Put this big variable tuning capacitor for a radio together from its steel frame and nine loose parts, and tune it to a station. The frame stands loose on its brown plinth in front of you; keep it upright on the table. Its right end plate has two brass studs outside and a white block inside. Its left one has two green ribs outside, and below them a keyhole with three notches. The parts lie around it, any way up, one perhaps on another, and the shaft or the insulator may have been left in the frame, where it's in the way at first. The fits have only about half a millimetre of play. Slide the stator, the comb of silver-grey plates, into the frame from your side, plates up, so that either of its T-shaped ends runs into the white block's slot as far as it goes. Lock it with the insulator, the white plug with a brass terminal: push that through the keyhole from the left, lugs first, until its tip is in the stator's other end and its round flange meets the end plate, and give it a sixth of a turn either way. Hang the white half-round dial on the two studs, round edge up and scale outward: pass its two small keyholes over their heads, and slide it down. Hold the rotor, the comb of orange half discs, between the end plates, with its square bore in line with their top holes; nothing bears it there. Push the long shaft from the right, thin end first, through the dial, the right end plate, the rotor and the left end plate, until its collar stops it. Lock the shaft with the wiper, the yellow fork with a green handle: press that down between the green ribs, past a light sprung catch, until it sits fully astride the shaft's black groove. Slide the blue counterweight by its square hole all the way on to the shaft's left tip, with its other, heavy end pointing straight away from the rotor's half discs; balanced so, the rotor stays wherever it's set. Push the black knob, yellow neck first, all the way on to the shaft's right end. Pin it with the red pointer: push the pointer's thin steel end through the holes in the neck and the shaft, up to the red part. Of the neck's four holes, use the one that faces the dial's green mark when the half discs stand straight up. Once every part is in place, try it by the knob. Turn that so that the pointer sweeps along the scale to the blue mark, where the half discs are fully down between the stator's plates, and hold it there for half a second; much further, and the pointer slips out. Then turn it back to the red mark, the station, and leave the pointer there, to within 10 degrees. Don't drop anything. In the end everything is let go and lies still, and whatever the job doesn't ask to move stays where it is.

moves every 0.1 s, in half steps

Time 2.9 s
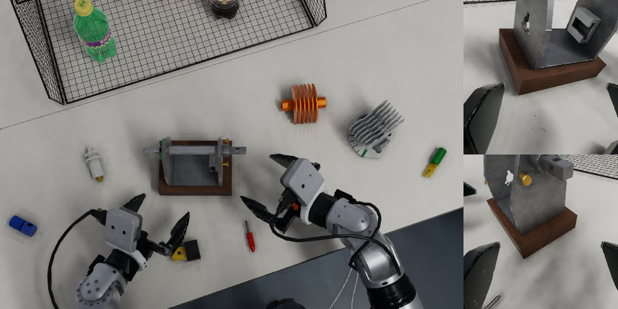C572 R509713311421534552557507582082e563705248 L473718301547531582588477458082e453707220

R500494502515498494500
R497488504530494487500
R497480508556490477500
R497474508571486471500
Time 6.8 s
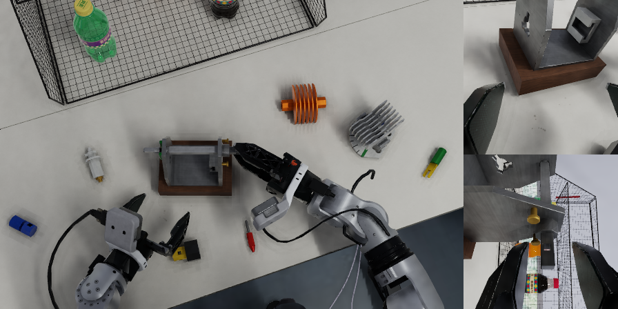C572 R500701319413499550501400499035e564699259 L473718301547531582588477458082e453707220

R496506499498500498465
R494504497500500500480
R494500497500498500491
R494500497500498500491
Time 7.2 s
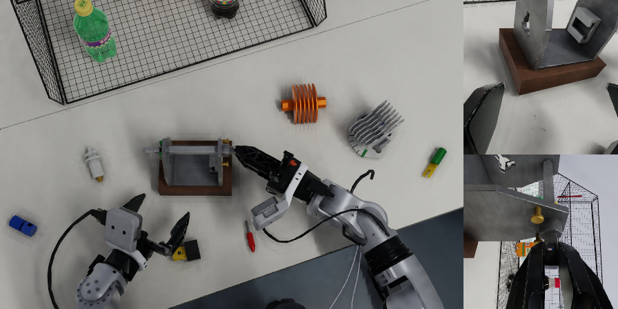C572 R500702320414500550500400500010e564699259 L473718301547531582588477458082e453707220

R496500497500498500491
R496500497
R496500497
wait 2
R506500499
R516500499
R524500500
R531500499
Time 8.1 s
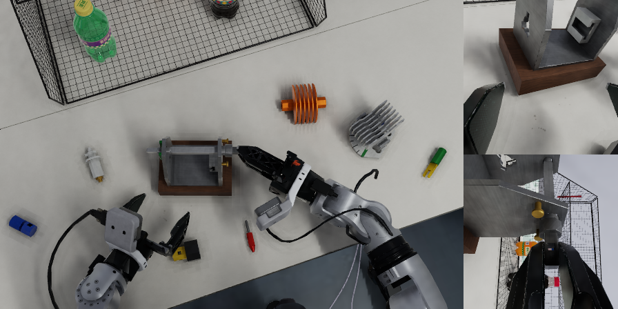C572 R502702319413500550500400499010e565698259 L473718301547531582588477458082e453707220

R524500500
R526500500500504502491
R522500501
R524498502
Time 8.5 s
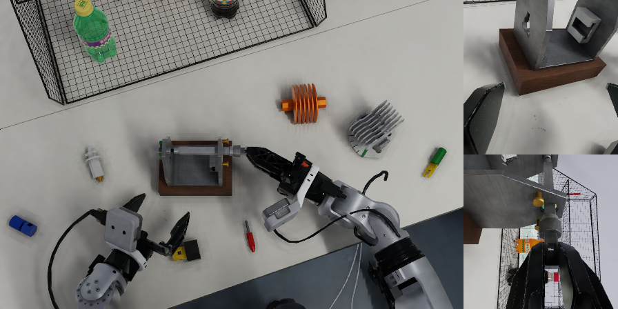C572 R505702319413499550500400499010e567697258 L473718301547531582588477458082e453707220

R524498502
R526500502
R526500502
R520500501
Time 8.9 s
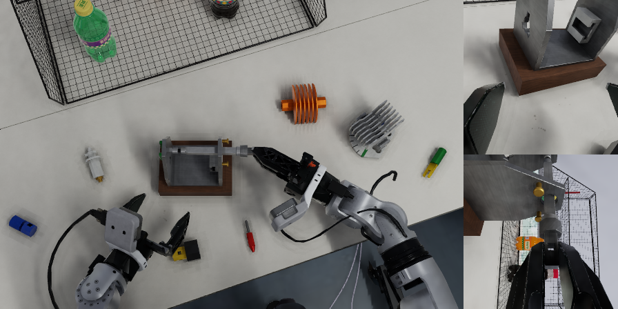C572 R507702319413499550500400499010e569697257 L473718301547531582588477458082e453707220

R514498502
R510498502
R510500502
R510500502
R510500502
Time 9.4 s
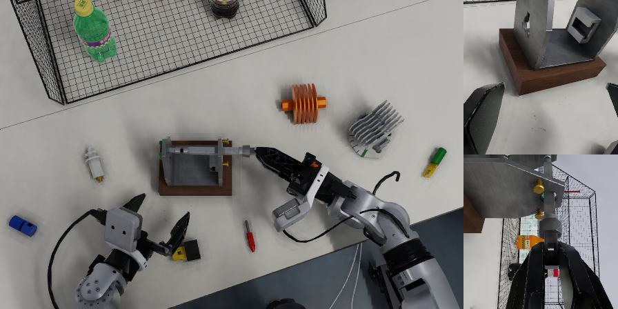C572 R508702319414499550500400499010e569696257 L473718301547531582588477458082e453707220

R508498503
R504498503
hold
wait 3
R520500501
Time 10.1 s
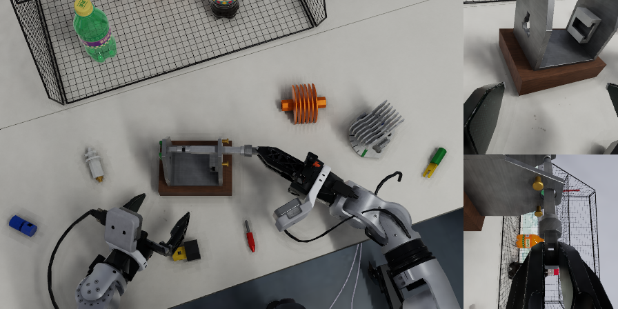C572 R509702319414499551500400499010e570696257 L473718301547531582588477458082e453707220

R538500500
R551500500
R553500500
R555500501
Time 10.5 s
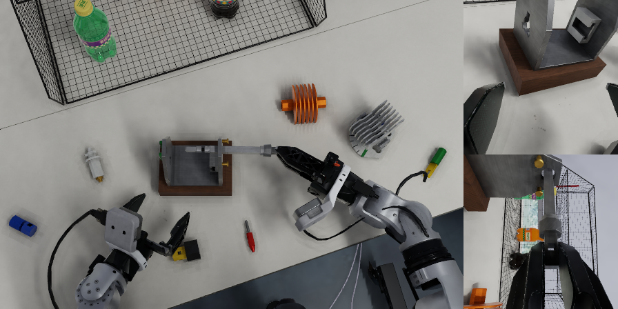C572 R518702319414499551500400499010e573693256 L473718301547531582588477458082e453707220

R555500501
R536500500
R533500499
R531502499
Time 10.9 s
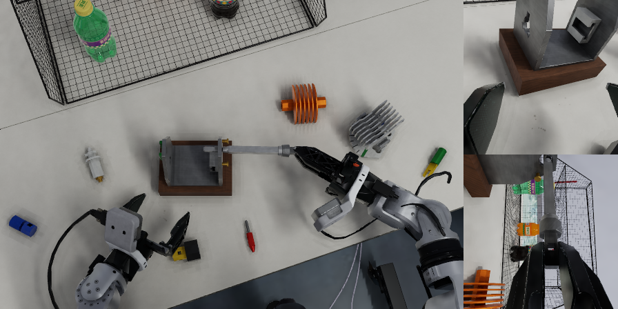C572 R524702319414499551501400499010e575691256 L473718301547531582588477458082e453707220

R534502501
R524502500
R518500501
R518500501
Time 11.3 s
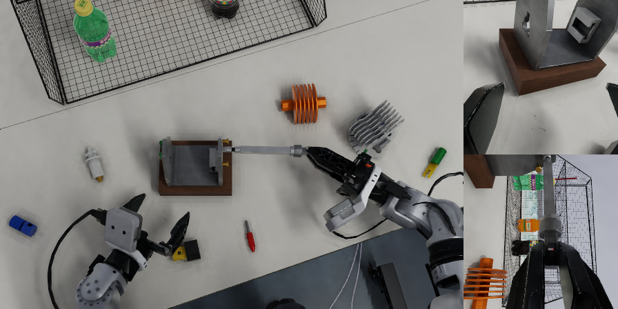C572 R528702319414499551501400499010e577689256 L473718301547531582588477458082e453707220

R518500501
R518502501
R518500501500498498491
R516502501
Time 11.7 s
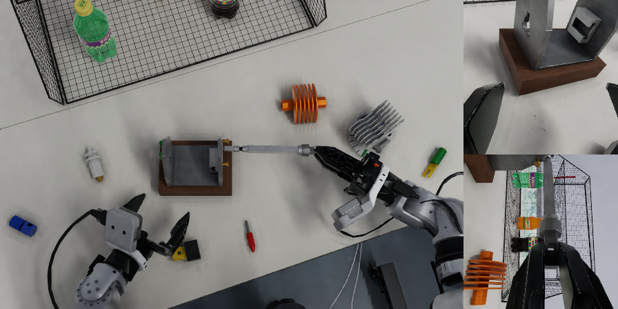C572 R531702319414498551501400499010e577688257 L473718301547531582588477458082e453707220

R510504500
R504504499
hold
hold
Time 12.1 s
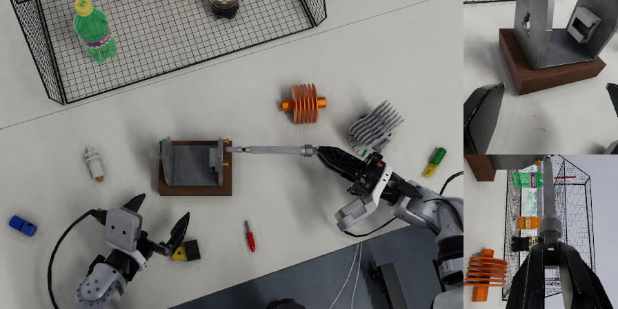C572 R532702319414499550501400499010e577687258 L473718301547531582588477458082e453707220

hold
R516498501503496496491 L508478487493514493500
R533494499505494497491 L514458474486530486500
R525468486518478491491 L518434460474552474482
R507444471528464486491 L520424452467566466482
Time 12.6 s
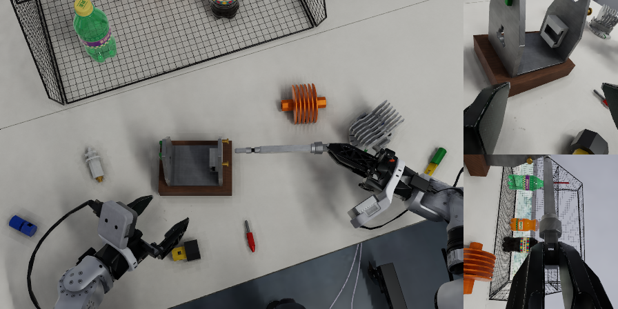C572 R535696319410496543499401490010e577683261 L476710297567533567575466443070e446703225

R470438457542450480491 L518426450460572461465
R445448449546446479491 L518432448458574459474
R422468443548440479491 L523448455458570461474
R414480444550440480491 L526460462459564463486
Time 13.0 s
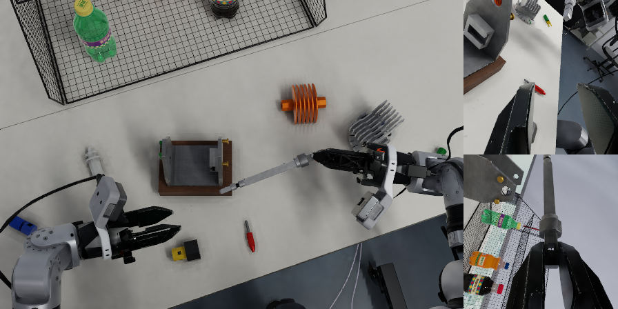C572 R525686310401499510498408461010e576677266 L480697290594525523534440428031e437692238

R406504443548438479491 L532480475468546473493
R400518440548438479491 L533494485477532482500
R404532442542444480491 L521500493487516490500
R409536445537448482491 L508500499494506497500
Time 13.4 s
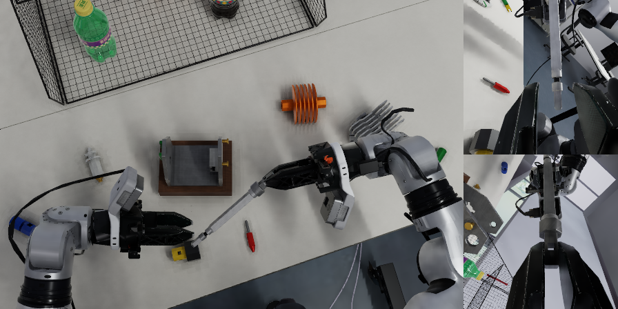C572 R508687300404511475507421439010e569675273 L486696287599516502513428432027e438689245

R428532456527462486491e463484531 L497498504e490486498
R441526464520470489491e470480526 L497494506e488482498
R468514483511486494491 L497490506
R483508491504494499491 L499490504
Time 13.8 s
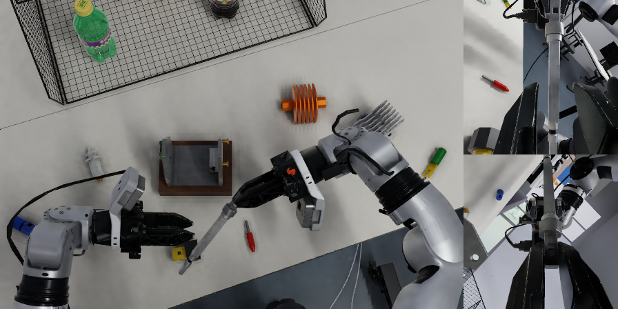C572 R500691295410520461513427432010e565673277 L486696286599517501513427433027e437687245

R494500499 L497494506
R494496499 L495494505
R496498499 L497496504
R496498499
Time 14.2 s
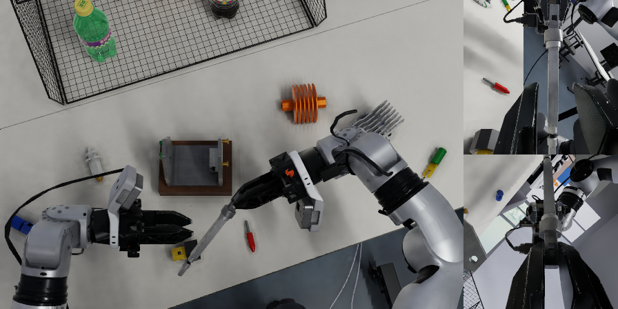C572 R499691295410520461513428432010e564673277 L485696287599516502513428432027e437687245

hold
hold
hold
L512504498
L523506496502500502500
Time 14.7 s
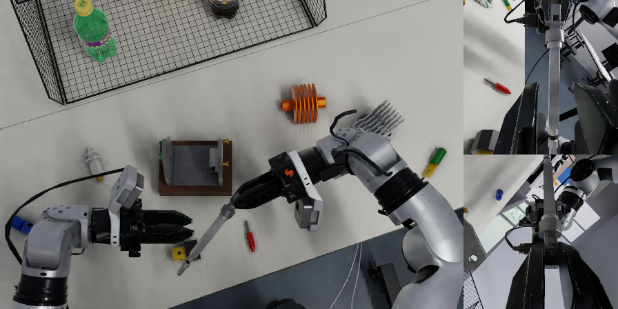C572 R499691295410520461513428432010e564673277 L486696287599517502514428432027e437687245

L529506495502500500500
L523502496
L518500499
L516500499
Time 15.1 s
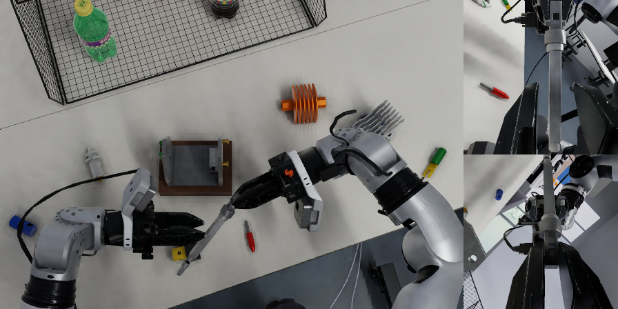C572 R499691295410520461514428432010e564673277 L490697287598518503515429431027e439689245

L516502499
L516502499
L518504499
L512502498
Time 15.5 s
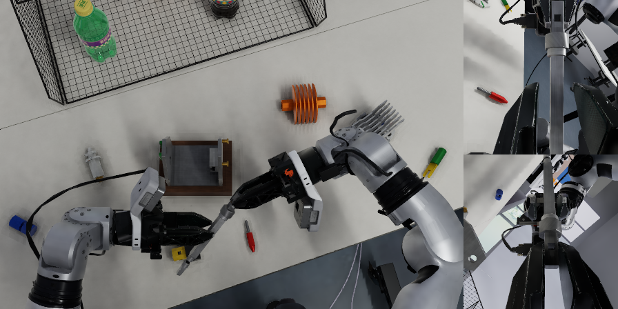C572 R499691295410520461514428432010e564673277 L493697287598517503514429431027e440690245

L507500497500500500473
L502500498500500500473
L502500498500500500487
L500500498500500500491
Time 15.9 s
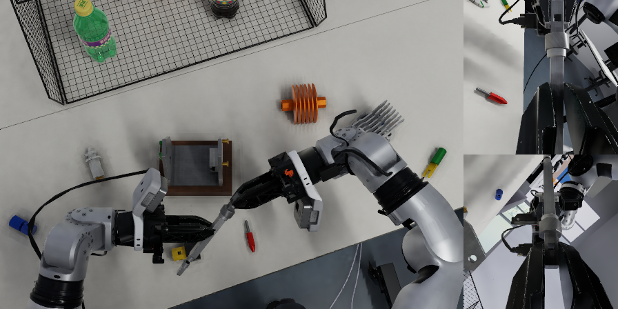C572 R499691295410520461514428432010e564673277 L493697287598518503515429431010e440690245

L500500498500500500491
L502500498500500500491
hold
hold
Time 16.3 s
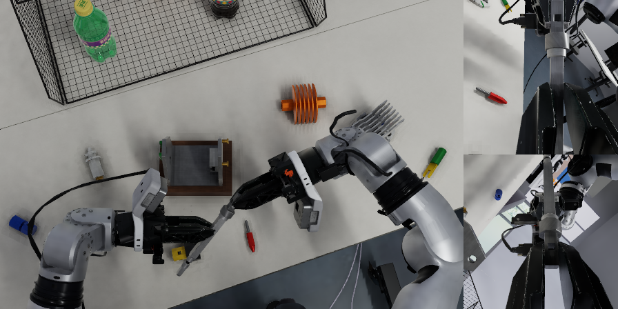C572 R499691295410520461514428432010e564673277 L493697287598518503515429431010e440691245

hold
hold
R500500502500500500514
R500500502500500500514
R500500500500500500511
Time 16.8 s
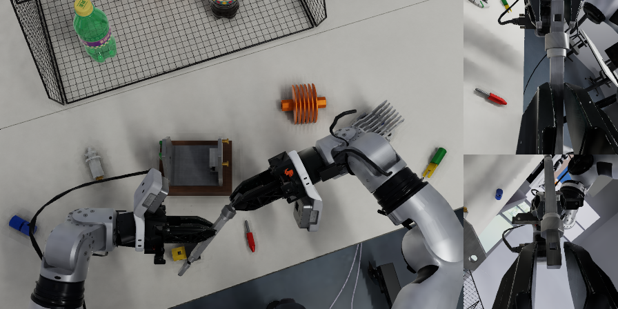C572 R499691295410519461514428432021e564674277 L494697287598518503515429431010e440691245

hold
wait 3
R526494512
R551488522
R531454535504510523500
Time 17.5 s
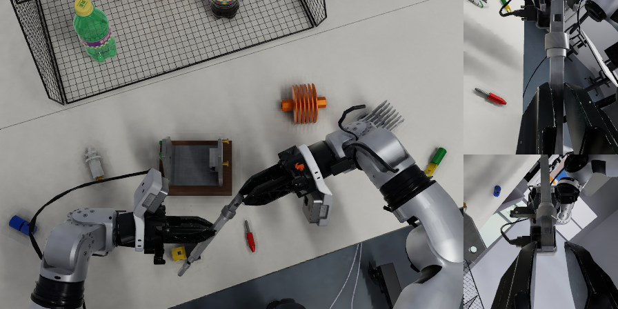C572 R502689296410518461515428432022e565672277 L494697286598518503515429431010e440691245

R494424536507520548500
R474386538507532570500e514512488
R475368543505540574500e514514488
R496362550496546574500
